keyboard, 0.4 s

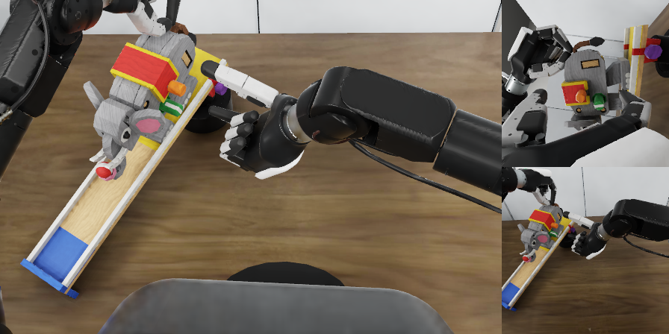R -88 693 540, -83 -11 54, -4 99 14, 96, tips -5 78 186, -4 195 181, -14 122 115, -33 124 111, -52 127 109. L -149 651 623, 24 97 -5, 37 -5 93, 0, tips 8 139 169, 7 154 171, 17 123 114, 36 124 110, 55 127 108. Camera 864, -5 85 52, 100 6 0

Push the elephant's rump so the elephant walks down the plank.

R> z6 L> a1 r1 s1
